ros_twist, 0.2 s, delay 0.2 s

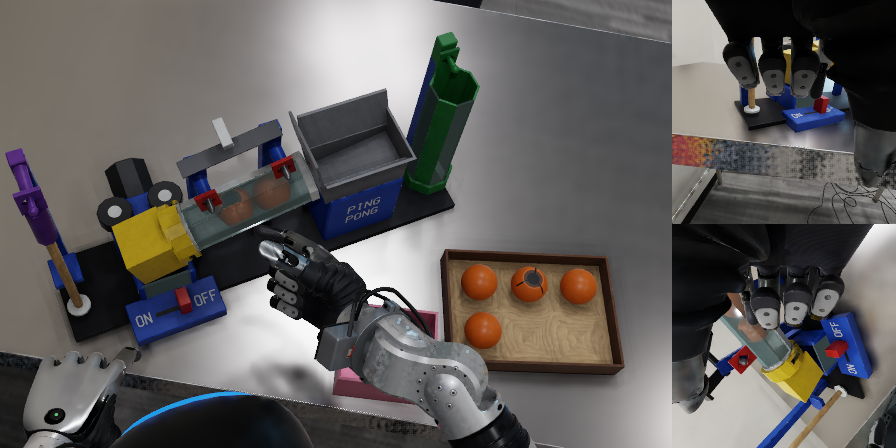R 322 -101 145, 67 61 42, -61 12 79, 67, tips 2 -61 140, 1 -152 136, 15 -88 86, 26 -93 78, 38 -100 70. L 244 58 63, -4 -41 -91, 95 -29 9, 70, tips -4 61 132, -4 155 130, 11 95 81, 26 99 78, 41 103 69. Camera 2 12 865, 40 -24 -89, -34 -94 9

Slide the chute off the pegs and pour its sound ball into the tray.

right_twist: {linear: {x: 0.003, y: -0.002, z: -0.009}, angular: {x: 0.00, y: 0.00, z: 0.00}}
right_gripper: {position: 0.071}
right_thumb: {thumb_x: 0.000, thumb_y: 0.000, thumb_z: 0.000}
right_index: {index_x: 0.000, index_y: 0.000, index_z: 0.000}
right_middle: {middle_x: 0.000, middle_y: 0.000, middle_z: 0.000}
right_ring: {ring_x: 0.000, ring_y: 0.000, ring_z: 0.000}
right_little: {little_x: 0.000, little_y: 0.000, little_z: 0.000}
left_twist: {linear: {x: 0.000, y: 0.000, z: 0.000}, angular: {x: 0.02, y: 0.00, z: -0.02}}
left_gripper: {position: 0.069}
left_thumb: {thumb_x: 0.000, thumb_y: 0.000, thumb_z: 0.000}
left_index: {index_x: 0.000, index_y: 0.000, index_z: 0.000}
left_middle: {middle_x: 0.000, middle_y: 0.000, middle_z: 0.000}
left_ring: {ring_x: 0.000, ring_y: 0.000, ring_z: 0.000}
left_little: {little_x: 0.000, little_y: 0.000, little_z: 0.000}
